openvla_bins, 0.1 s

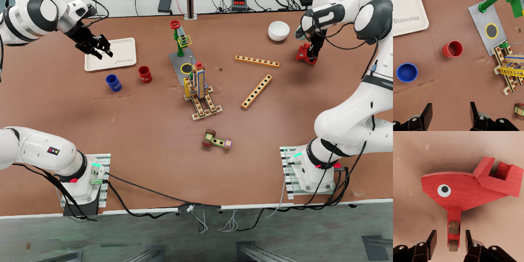R 658 -411 1230, 26 60 76, 69 -67 29, 45. L -387 -320 933, 37 34 86, 92 -3 -39, 57. Camera 1030, -1 -39 -92

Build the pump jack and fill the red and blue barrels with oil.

128 128 128 128 128 128 128 128 128 128 128 128 128 164
